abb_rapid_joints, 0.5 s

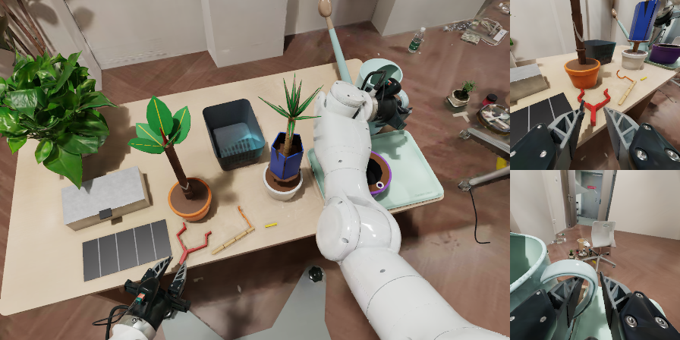R joints -38 -90 117 -39 -2 12 -64, 572 -506 158, 18 -90 -41, -97 -23 8, 24. L joints 71 -14 -4 -122 -45 -18 31, 311 148 58, 78 -45 -44, -50 -87 0, 29. Camera 104 0 817, 48 -10 -87, -20 -98 0
T_ROB_R: MoveAbsJ [-37.9,-89.7,116.7,-38.8,-2.0,12.4,-64.2], vmax, fine, tool0;
T_ROB_R: g_MoveTo 24.4;
T_ROB_L: MoveAbsJ [71.4,-14.0,-3.7,-122.4,-44.7,-18.4,31.5], vmax, fine, tool0;
T_ROB_L: g_MoveTo 29.4;

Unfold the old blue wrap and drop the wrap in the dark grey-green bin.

T_ROB_R: MoveAbsJ [-44.4,-94.4,115.5,-53.4,-2.2,19.8,-62.3], vmax, fine, tool0;
T_ROB_R: g_MoveTo 25.5;
T_ROB_L: g_MoveTo 29.5;
